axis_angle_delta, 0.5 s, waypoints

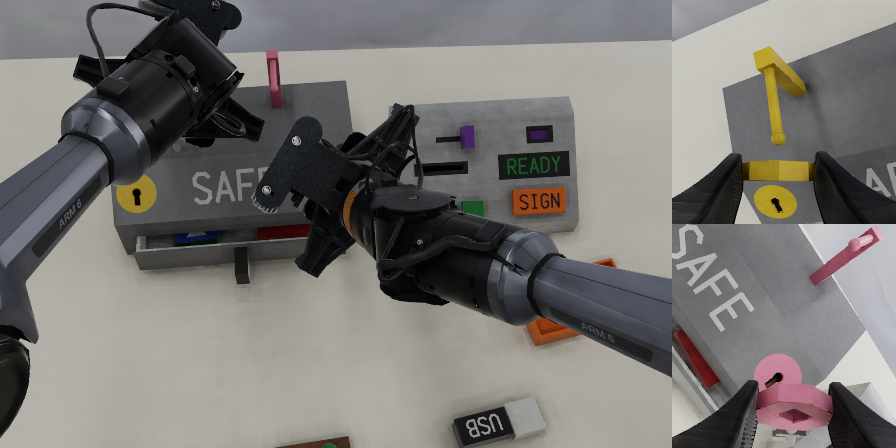R 416 23 156, 75 22 -62, 62 -56 55, 36. L 479 180 184, 57 24 -79, -15 -91 -38, 38. Camera -16 37 729, 55 -2 -84, -4 -100 0

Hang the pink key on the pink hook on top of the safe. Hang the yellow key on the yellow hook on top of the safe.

right position: 0.0 0.0 0.0; gripper: 0.0
left position: 0.7 -0.1 -0.1; rotation: 0.58 0.14 0.80 0.4; gripper: 0.0
